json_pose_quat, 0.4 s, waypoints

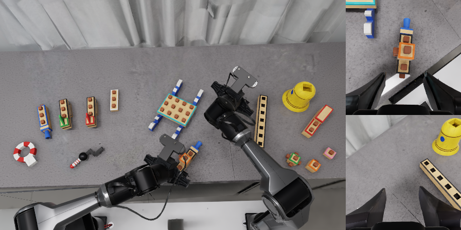R 406 -223 156, 58 -46 -68, -69 -72 -10, 51. L 172 -5 90, 30 -35 -89, -57 -81 13, 60. Camera -6 -8 888, 42 1 -91, -2 -100 -2
{"right": {"position": [0.406, -0.223, 0.156], "rotation": [0.105, 0.842, -0.359, 0.388], "gripper": 0.051}, "left": {"position": [0.172, -0.005, 0.090], "rotation": [0.127, 0.931, -0.278, 0.199], "gripper": 0.060}}

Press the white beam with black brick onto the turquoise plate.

{"right": {"position": [0.408, -0.222, 0.154], "rotation": [0.104, 0.844, -0.355, 0.388], "gripper": 0.052}, "left": {"position": [0.185, -0.009, 0.083], "rotation": [0.086, 0.909, -0.324, 0.246], "gripper": 0.061}}
